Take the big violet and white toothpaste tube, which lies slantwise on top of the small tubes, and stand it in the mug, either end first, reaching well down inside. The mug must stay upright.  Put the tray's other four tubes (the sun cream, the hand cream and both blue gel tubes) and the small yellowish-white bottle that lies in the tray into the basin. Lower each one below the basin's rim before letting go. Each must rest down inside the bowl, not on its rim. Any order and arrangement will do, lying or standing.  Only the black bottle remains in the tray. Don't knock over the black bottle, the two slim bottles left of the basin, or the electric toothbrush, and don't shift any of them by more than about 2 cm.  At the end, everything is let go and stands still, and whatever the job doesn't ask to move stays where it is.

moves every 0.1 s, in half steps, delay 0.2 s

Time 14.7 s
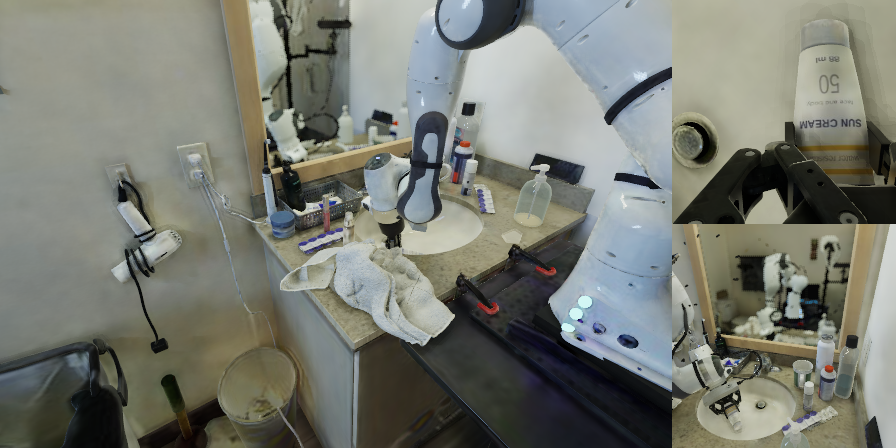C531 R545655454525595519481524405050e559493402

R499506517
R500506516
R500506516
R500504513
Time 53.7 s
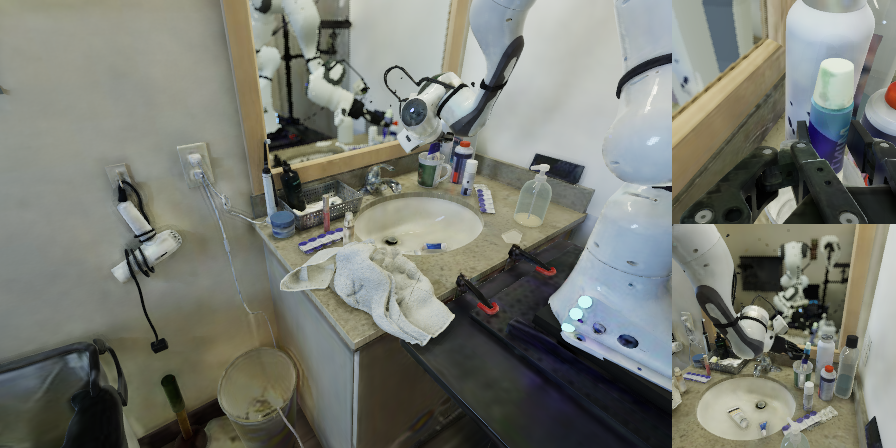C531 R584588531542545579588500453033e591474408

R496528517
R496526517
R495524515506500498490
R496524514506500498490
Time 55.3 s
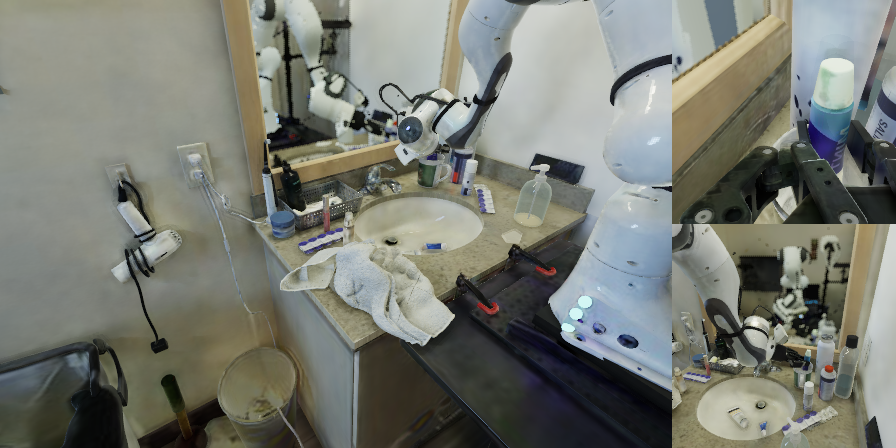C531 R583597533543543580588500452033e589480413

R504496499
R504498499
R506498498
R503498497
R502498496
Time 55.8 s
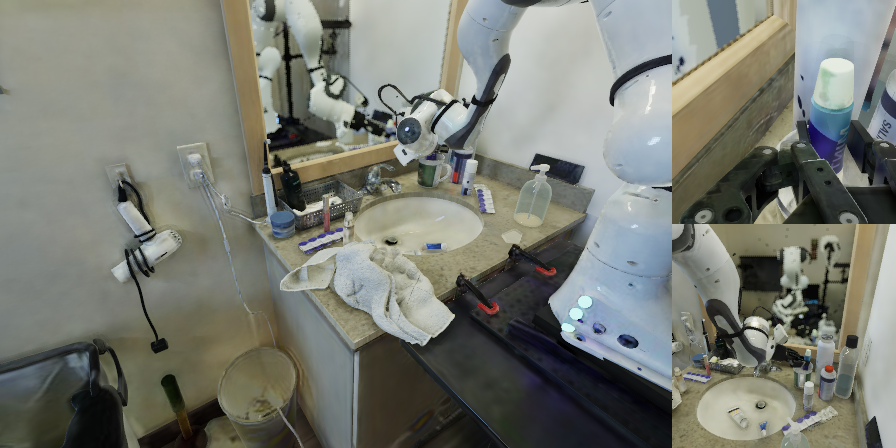C531 R583596533543542580588500452033e588480413

hold
hold
R500498497498500501520
R500500497498500501520
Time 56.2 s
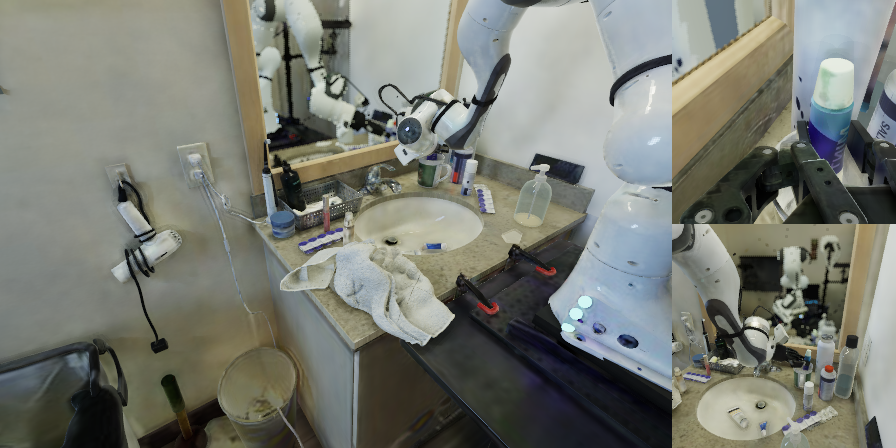C531 R584596533543542580588500452033e588480413

R500500497498500501520
R500500497498500501512
hold
hold
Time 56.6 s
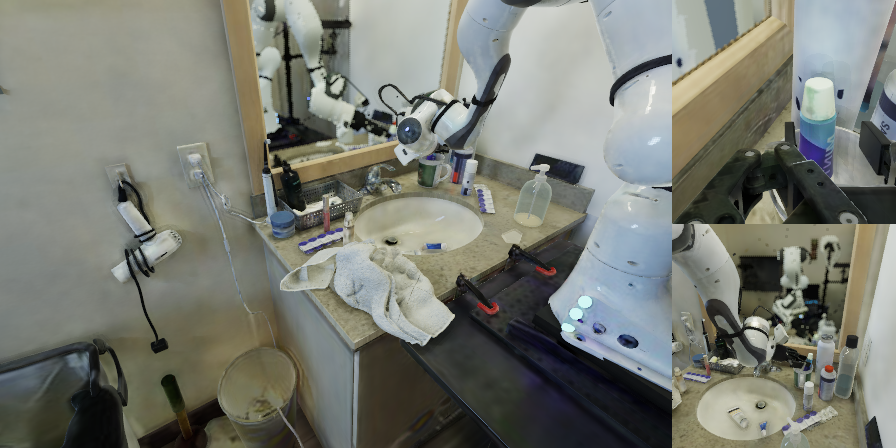C531 R584596533543542580588500452053e588480413

hold
hold
hold
hold
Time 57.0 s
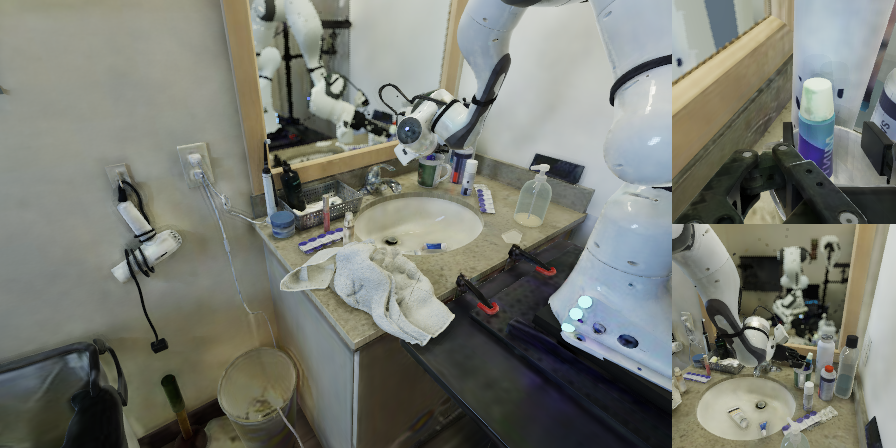C531 R584596533543543580588501452053e588480413

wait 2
R481472463
R461446428498504501500
R445434412494512508500
R439428408492520512500
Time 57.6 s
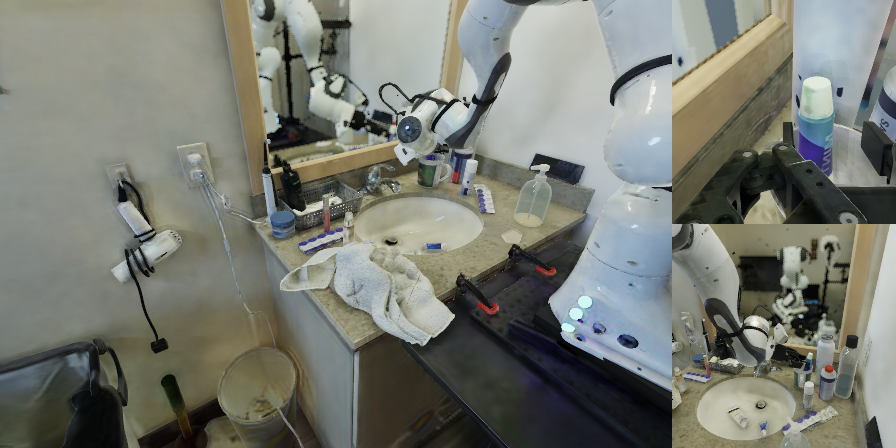C531 R581594529543545578587503450053e588477409

R448436421492522512500
R456444427489526512500
R460452432488530513500
R466462442489526512500
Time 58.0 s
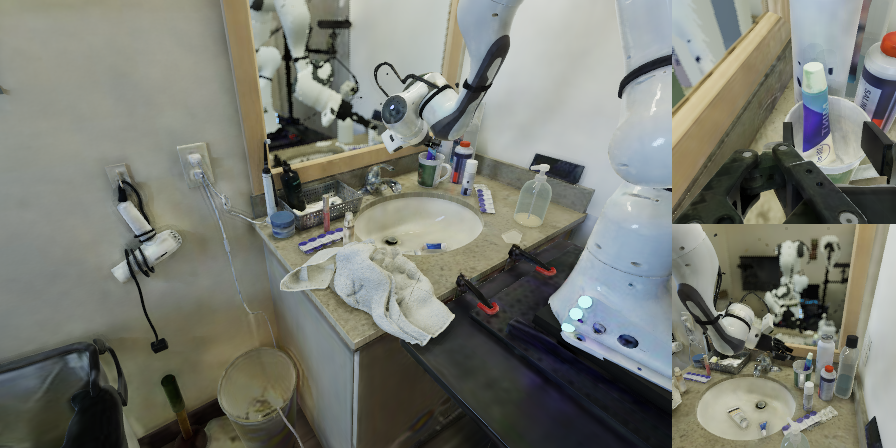C531 R571586518546552572581509442053e588470402

R460464442488526513500
R456464440486528515500
R463468448488524510500
R453468448488526513500
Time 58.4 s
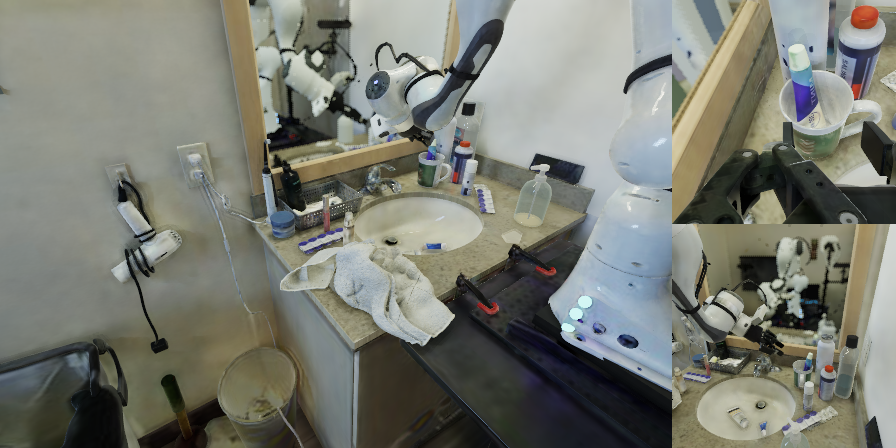C531 R564581509550562561569513429053e588466397

R446472446487530516500
R453478458489524512500
R446482459488526513500
R441486456485530516500
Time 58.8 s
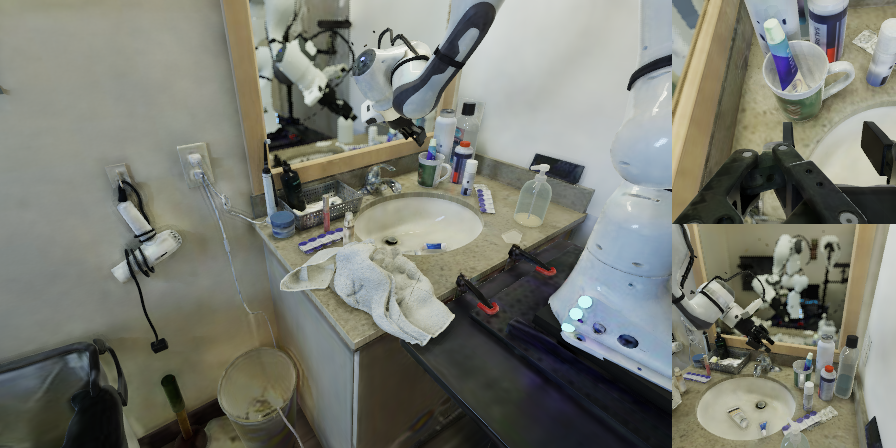C531 R556577499551571549555516418053e588464393

R451490465486524512500
R443492465486526515500
R438498459485530516500
R448502468488526513500
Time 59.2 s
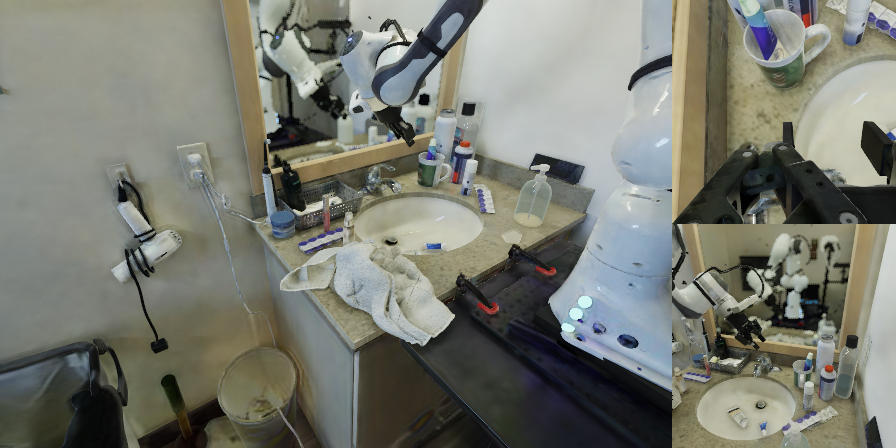C531 R548575493549578539543517411053e587464392

R439508466486528515500
R430516462486534517500
R441518472488528513500
R435522471487530516500
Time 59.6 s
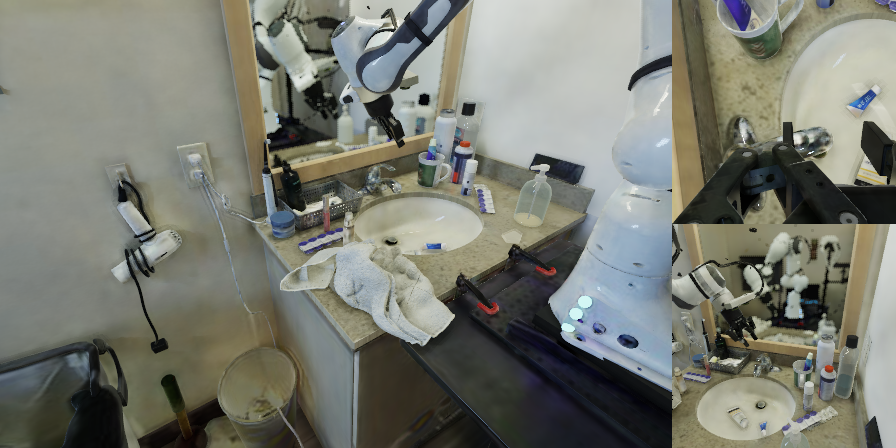C531 R540575486544586527529514405053e586464392

R429526466486534517500
R442524473488530513500
R435526471486532515500
R427530468484534519500
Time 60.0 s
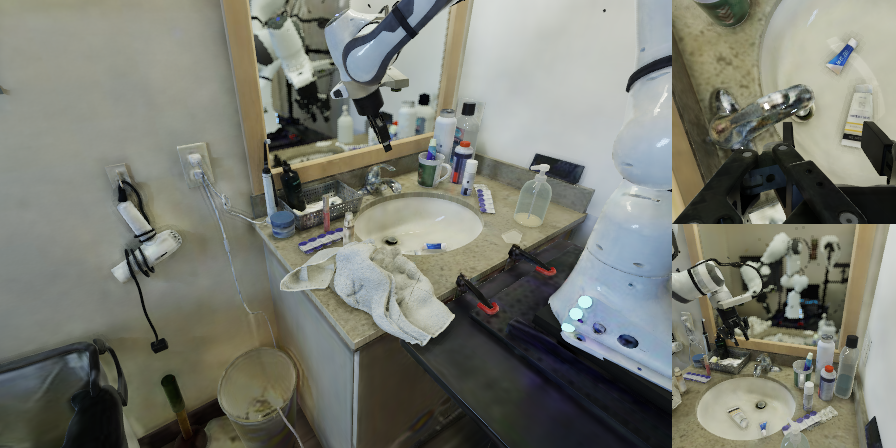C531 R531576480538591516514511402053e584466394

R438526474486530515500
R434528473485530516500
R427532471484534519500
R439530479486528515500
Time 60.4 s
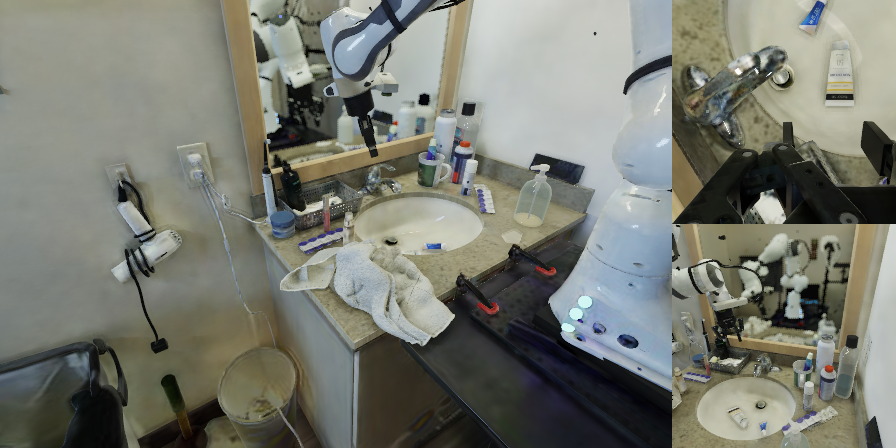C531 R522579475529595506498506400053e583467395

R432534479486530517500
R424540479484534522500
R432536485486528517500
R429542488486530520500
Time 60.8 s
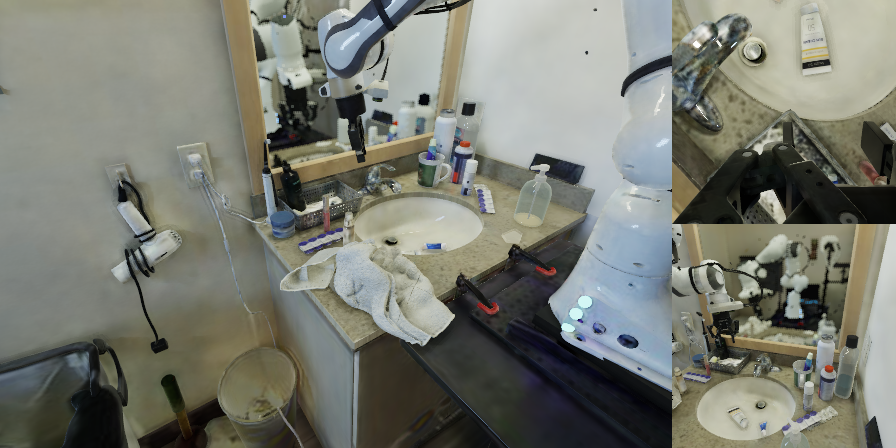C531 R512582468518598495481498402053e581470397

R420546487486532523500
R432542492487528519500
R430548492486530520500
R423554493484532522500
